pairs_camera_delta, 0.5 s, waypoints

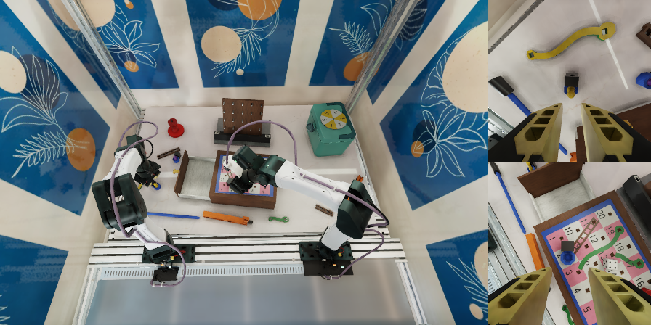R -22 68 889, -43 21 88, 52 -74 43, 47. L -395 74 996, -8 45 89, 52 -74 42, 24. Camera 973, -1 -50 -87

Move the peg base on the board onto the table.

R: position x=+0 y=+8 z=+10 rotation rx=-0.1 ry=+1.1 rz=-0.8 grip=-1 | L: position x=+0 y=+1 z=+0 rotation rx=+0.5 ry=-0.3 rz=-0.1 grip=+1
